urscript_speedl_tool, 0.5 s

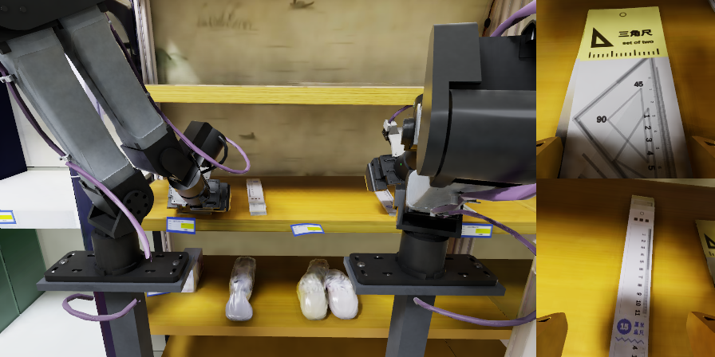R 270 212 638, 3 58 82, 100 -9 3, 72. L -149 268 659, -2 59 80, 100 5 -1, 74. Camera 282, 0 31 95, 100 0 0

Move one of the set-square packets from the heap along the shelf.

speedl(in_tool([0.000, -0.035, 0.020, -0.03, 0.02, -0.02]), a=5) # right
rq_move(57) # right
speedl(in_tool([0.000, 0.003, 0.000, 0.01, 0.00, 0.01]), a=5) # left
rq_move(69) # left
